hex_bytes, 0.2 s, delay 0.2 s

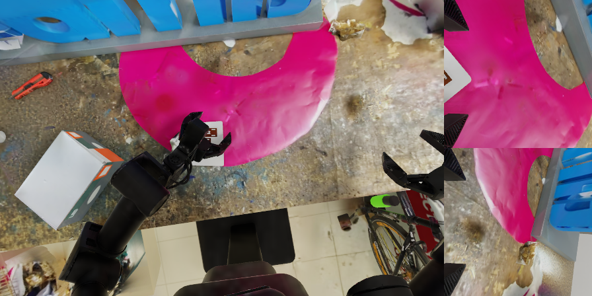R 403 693 28, -41 58 70, 87 0 50, 103. L -65 838 90, 42 72 56, 80 -1 -60, 103. Camera 852, -6 100 1, 100 6 0

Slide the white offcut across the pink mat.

8008008008008008000007C880483A800800800000
